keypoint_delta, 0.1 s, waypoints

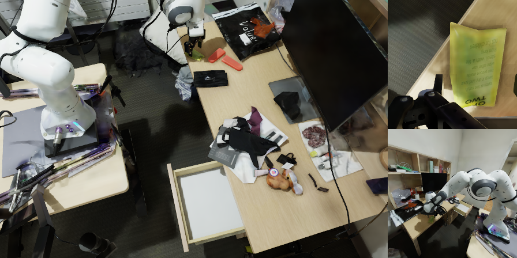R 5 988 970, 0 100 -1, 63 0 78, 74. Camera 1024, 0 89 45, 100 0 0

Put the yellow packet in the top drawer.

R500519500496501498500501506
